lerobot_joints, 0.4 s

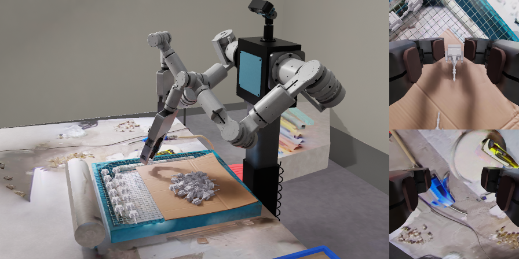R joints 154 -108 -63 -99 121 -142 -11, 364 -435 163, 3 0 -100, 65 76 2, 101. L joints -131 -108 154 -86 -19 95 -31, 564 -71 102, 31 -29 -91, -70 -71 -1, 35. Camera 983 1742 928, -32 -88 -34, -94 34 0
{"right_j1.pos": 154.0, "right_j2.pos": -108.3, "right_j3.pos": -63.4, "right_j4.pos": -98.8, "right_j5.pos": 121.0, "right_j6.pos": -141.8, "right_j7.pos": -10.6, "right_grip.pos": 100, "left_j1.pos": -131.4, "left_j2.pos": -108.4, "left_j3.pos": 154.3, "left_j4.pos": -85.9, "left_j5.pos": -19.4, "left_j6.pos": 95.5, "left_j7.pos": -31.1, "left_grip.pos": 34}

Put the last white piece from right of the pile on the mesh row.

{"right_j1.pos": 154.2, "right_j2.pos": -108.5, "right_j3.pos": -63.5, "right_j4.pos": -98.3, "right_j5.pos": 121.0, "right_j6.pos": -141.7, "right_j7.pos": -10.1, "right_grip.pos": 100, "left_j1.pos": -131.8, "left_j2.pos": -108.8, "left_j3.pos": 154.1, "left_j4.pos": -85.8, "left_j5.pos": -19.5, "left_j6.pos": 95.8, "left_j7.pos": -31.3, "left_grip.pos": 34}
